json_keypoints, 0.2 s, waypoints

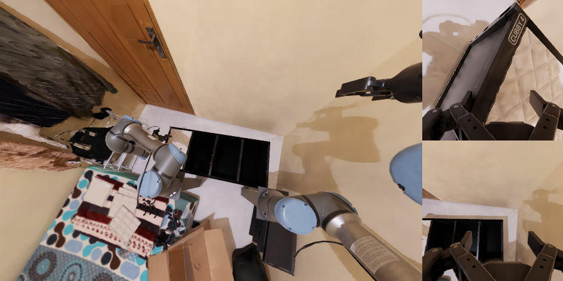R 374 -362 1275, 49 1 -87, -1 -100 -1, 88. L 442 688 318, 38 -33 -86, 41 -78 48, 88. Camera 71 -20 1598, 31 15 -94, 18 -98 -10
{"right": {"points": [316.0, -362.9, 1380.2, 374.6, -308.5, 1275.8, 374.0, -416.0, 1274.8]}, "left": {"points": [396.6, 728.1, 421.9, 463.8, 646.1, 344.0, 420.1, 729.9, 292.5]}}

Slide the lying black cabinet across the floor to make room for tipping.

{"left": {"points": [403.8, 721.1, 419.9, 470.8, 638.5, 342.7, 427.3, 721.9, 290.5]}}
